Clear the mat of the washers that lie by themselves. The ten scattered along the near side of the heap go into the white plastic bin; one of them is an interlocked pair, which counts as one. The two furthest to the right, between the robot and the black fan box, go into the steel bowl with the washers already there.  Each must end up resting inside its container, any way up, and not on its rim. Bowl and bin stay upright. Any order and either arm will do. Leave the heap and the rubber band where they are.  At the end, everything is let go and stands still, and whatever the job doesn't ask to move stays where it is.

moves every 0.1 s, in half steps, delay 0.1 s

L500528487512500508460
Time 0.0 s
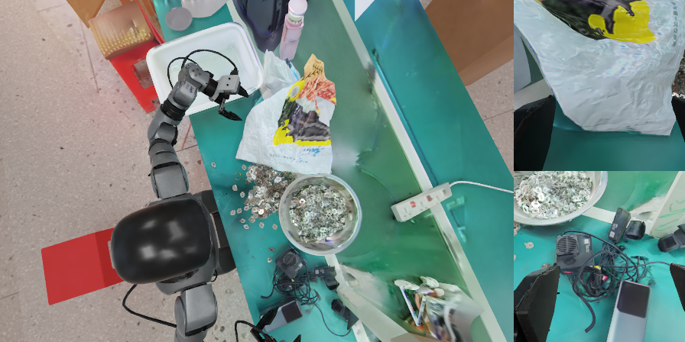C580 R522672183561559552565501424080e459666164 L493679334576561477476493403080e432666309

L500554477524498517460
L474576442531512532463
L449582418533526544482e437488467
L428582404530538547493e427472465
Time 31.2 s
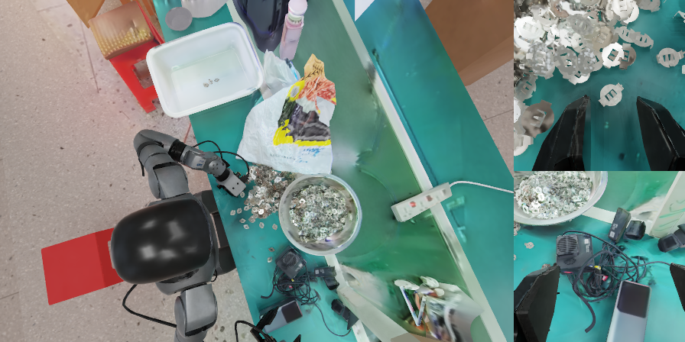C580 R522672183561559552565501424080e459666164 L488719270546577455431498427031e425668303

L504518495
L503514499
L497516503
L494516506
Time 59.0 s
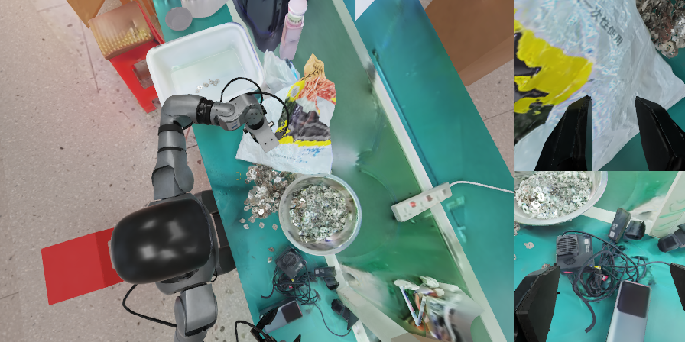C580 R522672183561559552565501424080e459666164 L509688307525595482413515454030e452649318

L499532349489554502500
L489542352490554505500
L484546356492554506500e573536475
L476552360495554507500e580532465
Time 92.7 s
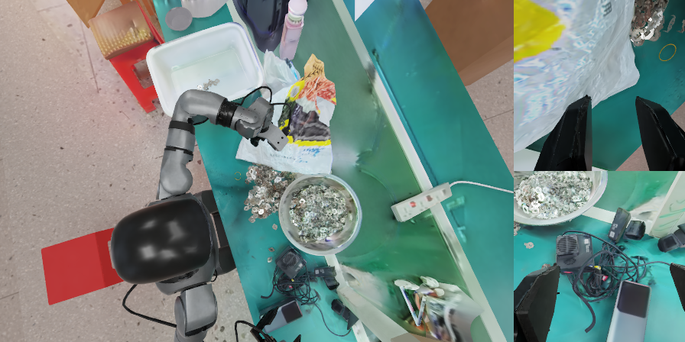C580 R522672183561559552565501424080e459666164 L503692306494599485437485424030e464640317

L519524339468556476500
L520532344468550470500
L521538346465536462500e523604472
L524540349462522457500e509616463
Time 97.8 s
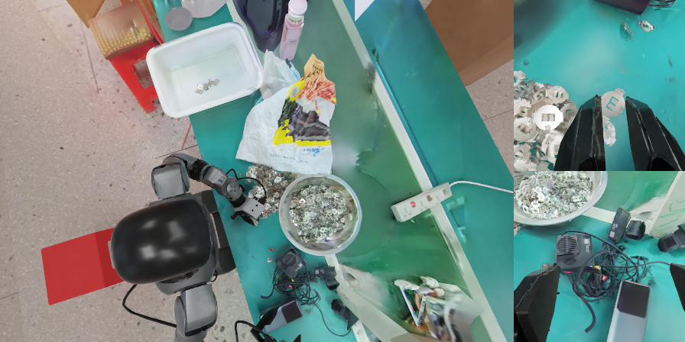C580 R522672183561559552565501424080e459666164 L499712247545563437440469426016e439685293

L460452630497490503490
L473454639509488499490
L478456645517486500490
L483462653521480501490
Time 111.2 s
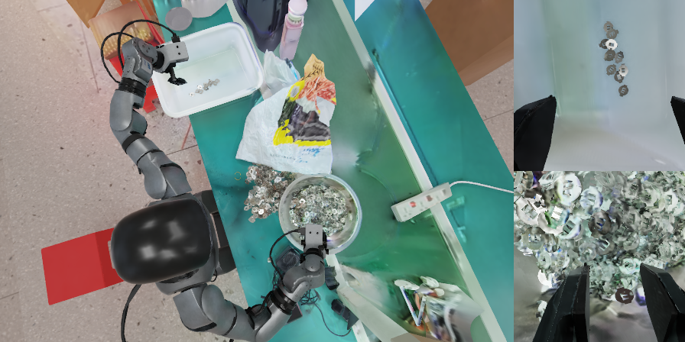C580 R552706238526580554595470498034e504667182 L441683370535589529526521406079e420644309

R423432479474442497500
R400452466464436500500
R385476459461436503500
R380508450456440505500
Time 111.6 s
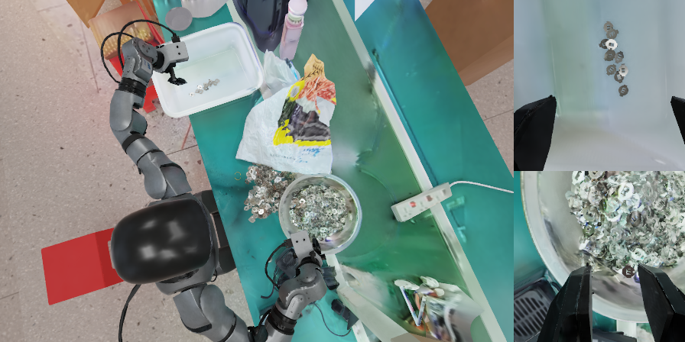C580 R540695232513589545589470535032e505657174 L441683370535589529526521406079e420644309

R379530446455442507500
R391564444454448509500
R403586444456454510500
R437592445463466504500
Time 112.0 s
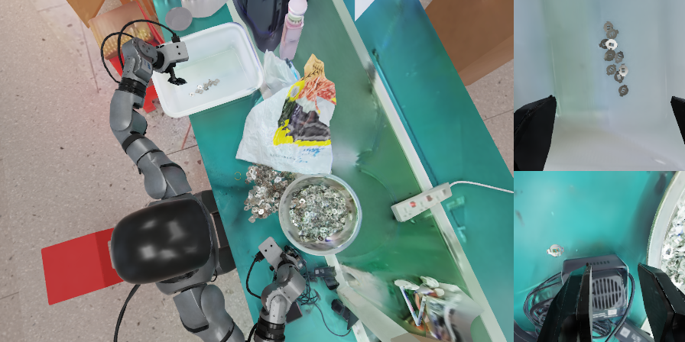C580 R520701223498598522571486569032e502651170 L441683370535589529526521406079e420644309

R460586445467474499500
R485568454472482494500
R496552463477488492500
R499530474487494495500
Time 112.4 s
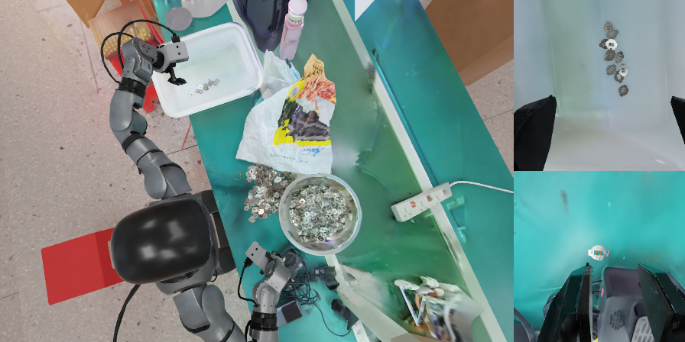C580 R514714216498600504559498580032e501654170 L441683370535589529526521406079e420644309

R497516484492498499500
R494510492
R494508492
R496506494
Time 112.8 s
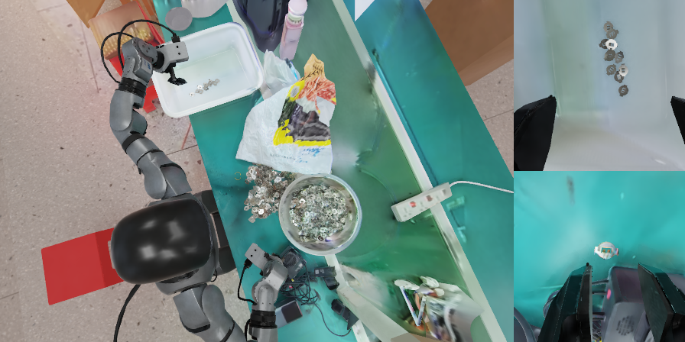C580 R514716214500600500558500582032e501655170 L441683370535589529526521406079e420644309

R496506494
R496504494
R497502497
hold
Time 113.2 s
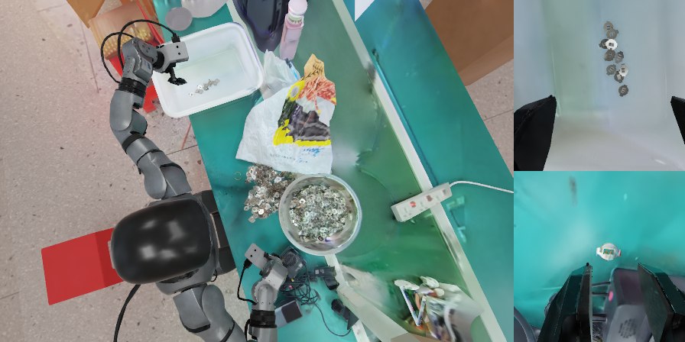C580 R514716214500600500557501582032e501656170 L441683370535589529526521406079e420644309

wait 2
R500506500
R500512500
R500516500
R500514500
R500512500
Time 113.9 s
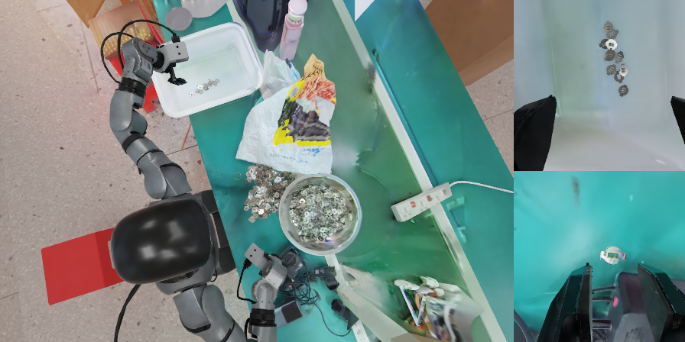C580 R514718213499600498558502581032e501656171 L441683370535589529526521406079e420644309

R500512500
R500512500
R502510501
R500510500
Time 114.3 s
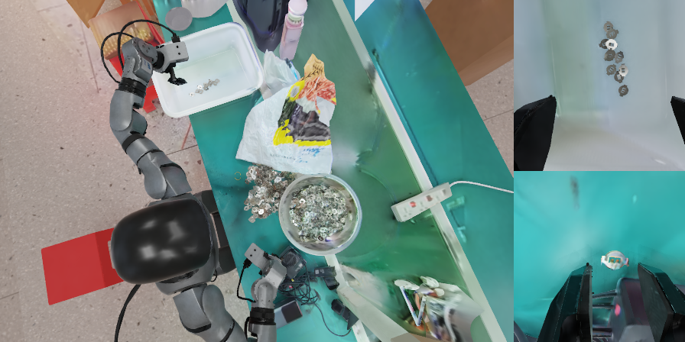C580 R514720213499600498558502581032e501657171 L441683370535589529526521406079e420644309

R499510502
R499510502
R499508502
R498506499
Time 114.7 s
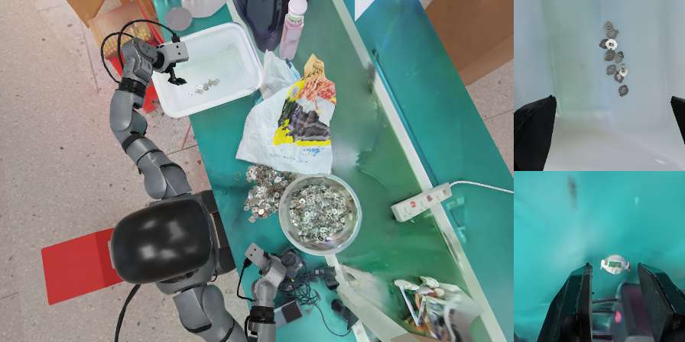C580 R514722213499600498558502581032e501658171 L441683370535589529526521406079e420644309

R496506499
R496508499
R497508497
R497508497502500501468
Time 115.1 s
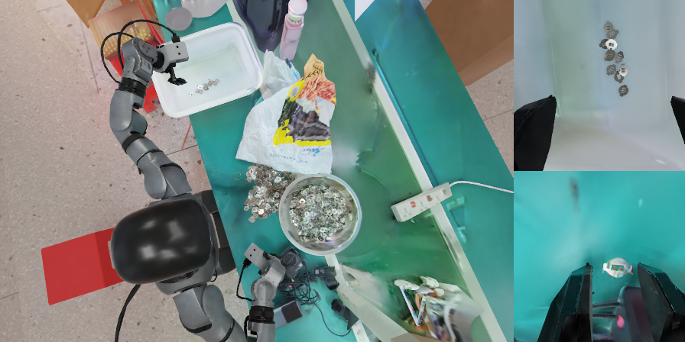C580 R513723213499600499558502581032e500659171 L441683370535589529526521406079e420644309

R497508497502500501469
R492506493499500504481
R492504493499502504481
R492504493499502504481
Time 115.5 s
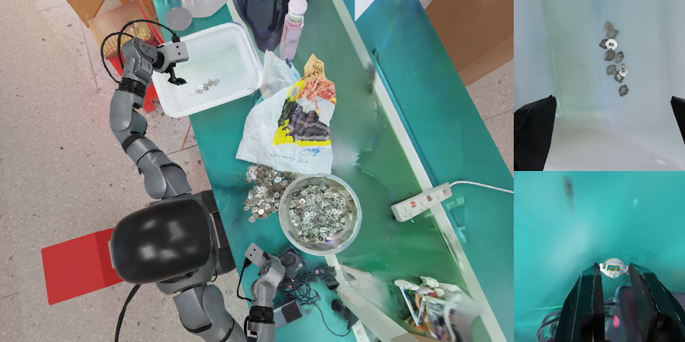C580 R514723214501600500557500582020e500658171 L441683370535589529526521406079e420644309

R492504493
R492504493
R494504494
R494504494
R494504494
R485474505504504508490
R475442517510508514490
R488404551525514513490
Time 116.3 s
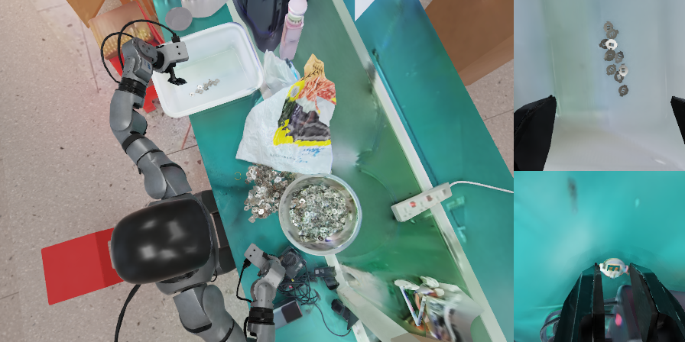C580 R513721214499600501558500581020e500657171 L441683370535589529526521406079e420644309

R512382574537518509490
R551382584542526500490
R579390581543534494490
R613424577545548493490
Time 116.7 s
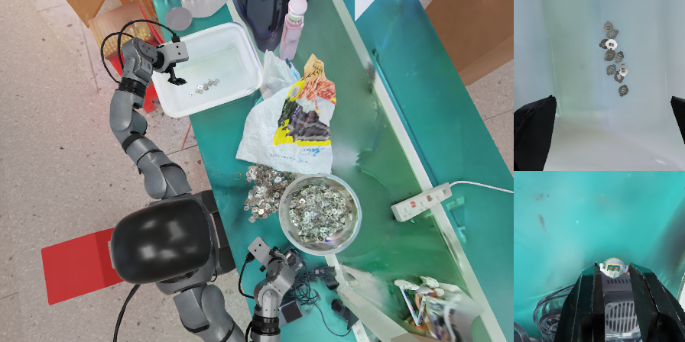C580 R517702225497598522568486572020e503654171 L441683370535589529526521406079e420644309

R635452568546558495490
R646496555544568497490
R648524544541570498490
R628544529532566499490
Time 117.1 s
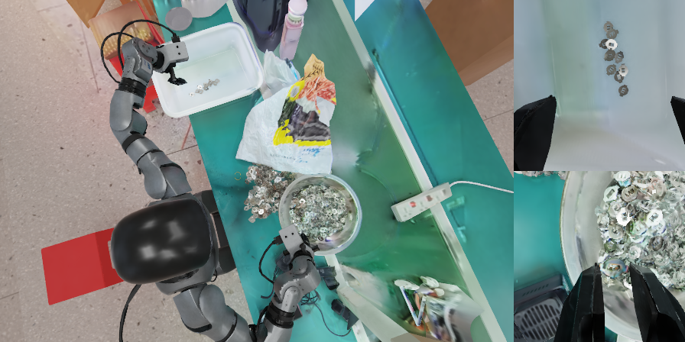C580 R539697237510589545587470539020e506659178 L441683370535589529526521406079e420644309

R612548519526560499490
R581536512518544496490
R559524506514532497490
R537504503508518494519
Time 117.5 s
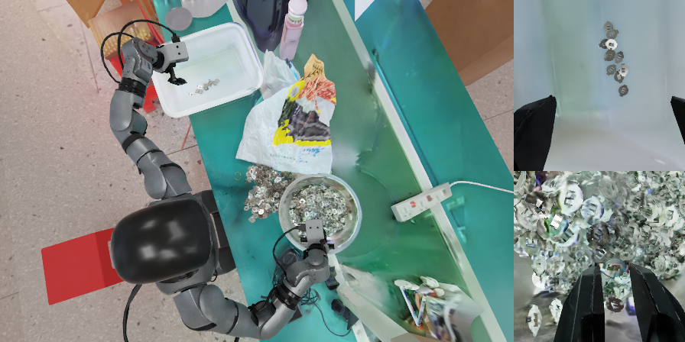C580 R554707241525582551595469505020e507666186 L441683370535589529526521406079e420644309

R521494501506508496519
R512488502504502495514
R509488505
R509486505
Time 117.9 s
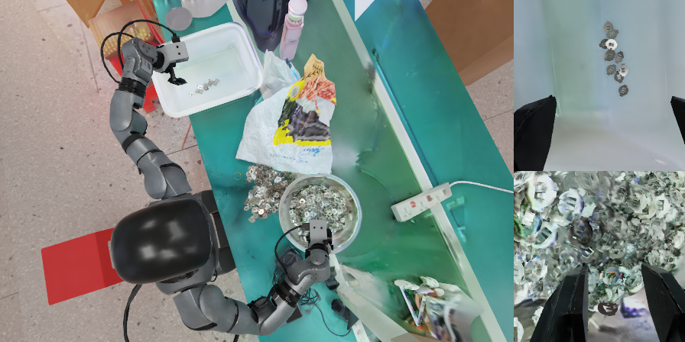C580 R557709240528581551595468499038e507668188 L441683370535589529526521406079e420644309

R509486505
R507488505
R505490504
R503494503
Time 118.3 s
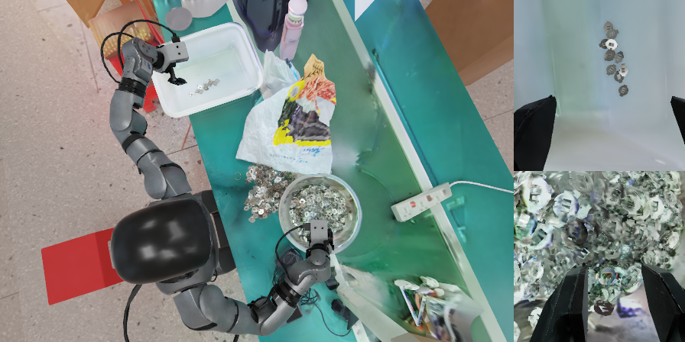C580 R558708240529581551594467498038e507668188 L441683370535589529526521406079e420644309

R501496503
hold
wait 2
R493478489501496504500
R485458476501492509500
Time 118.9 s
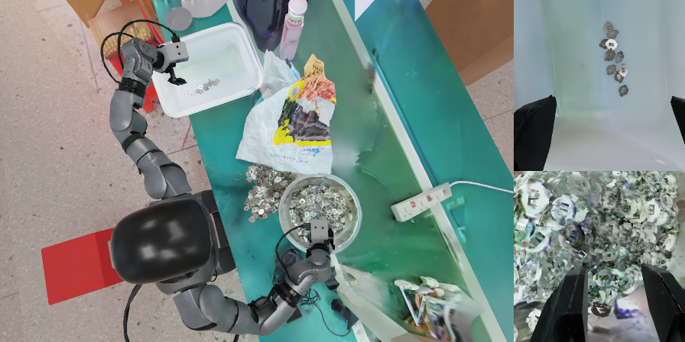C580 R558707240529580552594466499038e507667187 L441683370535589529526521406079e420644309

R471440456500488513500
R459434447498486516500
R455442448498488516540
R455454454498490516540
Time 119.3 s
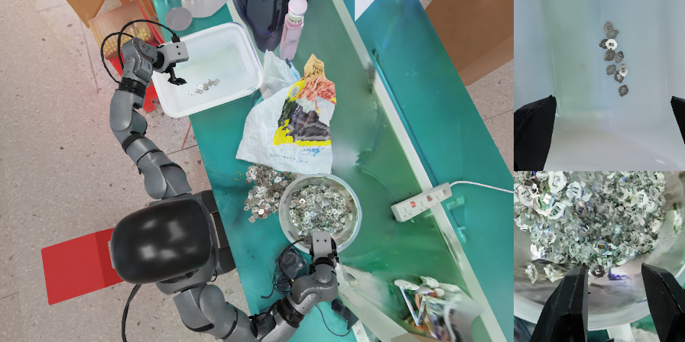C580 R555696232522583552595471506045e507661180 L441683370535589529526521406079e420644309

R465466466498494512527
R475474476499496510509
R483490488499498508500
R491500490
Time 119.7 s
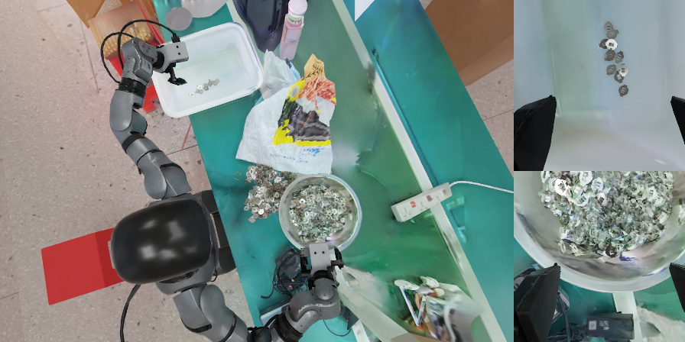C580 R550689227516584551596476511079e505656175 L441683370535589529526521406079e420644309

R496504494
R496504494
R498504495
R498504495
R498504495
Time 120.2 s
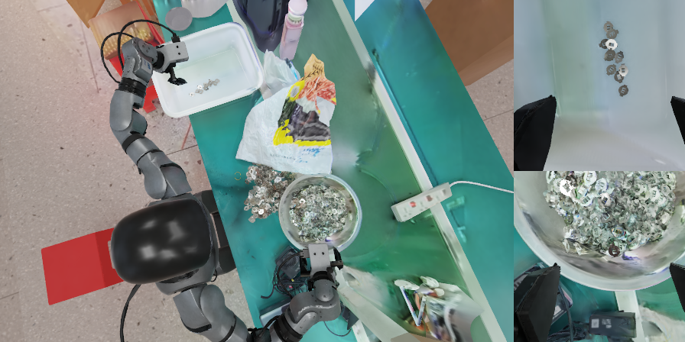C580 R549689226514585551597477511080e505656174 L441683370535589529526521406079e420644309

R499504496
R501502498
R501502498
hold
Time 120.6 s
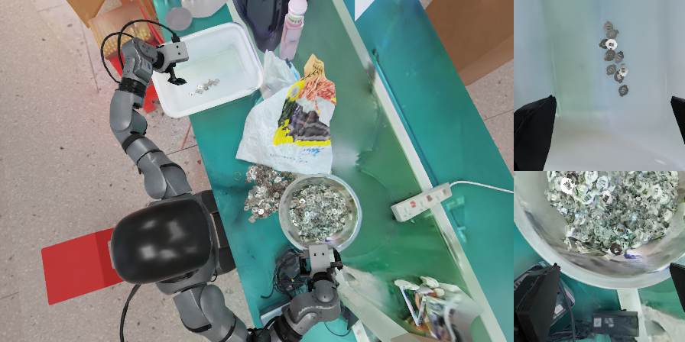C580 R549690226514585551597478510080e505656174 L441683370535589529526521406079e420644309

hold
hold
hold
hold
